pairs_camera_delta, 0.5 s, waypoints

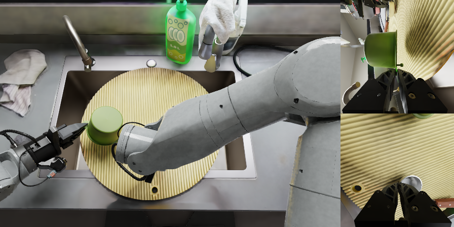R -29 124 717, 5 22 97, 25 -95 20, 3. L -255 35 721, 67 -46 58, -32 52 79, 3. Camera 922, 0 -42 -91

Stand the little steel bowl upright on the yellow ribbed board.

R: position x=+1 y=-1 z=+1 rotation rx=+0.1 ry=+0.1 rz=+0.0 grip=-3 | L: position x=+1 y=-2 z=+16 rotation rx=+3.3 ry=-2.6 rz=+3.5 grip=-3
